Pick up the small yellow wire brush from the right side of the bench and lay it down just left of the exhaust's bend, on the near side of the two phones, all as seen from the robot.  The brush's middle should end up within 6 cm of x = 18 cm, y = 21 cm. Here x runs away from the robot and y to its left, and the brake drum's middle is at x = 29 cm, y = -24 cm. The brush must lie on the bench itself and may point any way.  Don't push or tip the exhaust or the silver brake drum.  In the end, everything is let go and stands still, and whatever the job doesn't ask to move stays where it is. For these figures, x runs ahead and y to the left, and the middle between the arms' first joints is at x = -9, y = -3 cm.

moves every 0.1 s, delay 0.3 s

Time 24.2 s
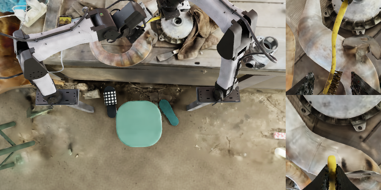C579 R520689372484598515532520408010 L492676355533578553560526424041

L510507515
L510504515501499497500
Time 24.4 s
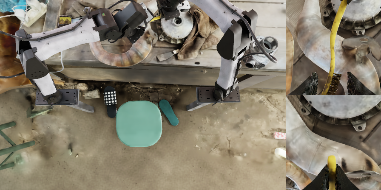C579 R520689372484598515532520408010 L494679356532579552560526424037

L510504514500500497500
L509505511500500497500
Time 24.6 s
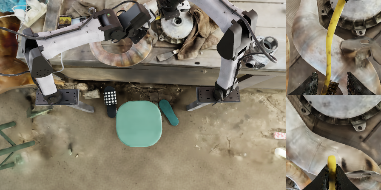C579 R520689372484598515532520408010 L495681358531580552560527424037

L509504510500500497500
L508504509500500497500
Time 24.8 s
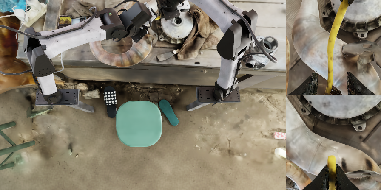C579 R520689372484598515532520408010 L496682359531579553560527425037

L508505509
L508506510
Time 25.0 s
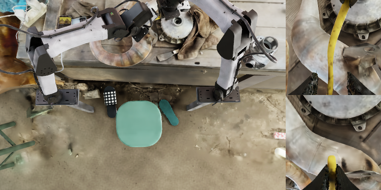C579 R520689372484598515532520408010 L497683360531579553560527425037

L506504508
L506501506499500497500
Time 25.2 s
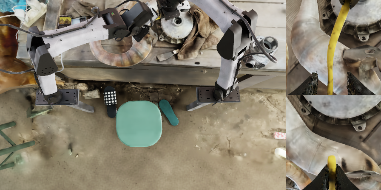C579 R520689372484598515532520408010 L497684361531579553560527425037

L505498505499500497500
L505499504499500497500
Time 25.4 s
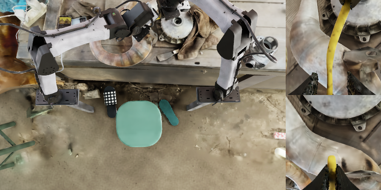C579 R520689372484598515532520408010 L498685362531579553560527425037

L505499504
L504501504
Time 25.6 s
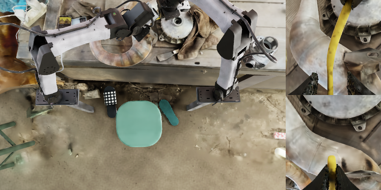C579 R520689372484598515532520408010 L498685362531579553560527425037

L503500503
L503500501
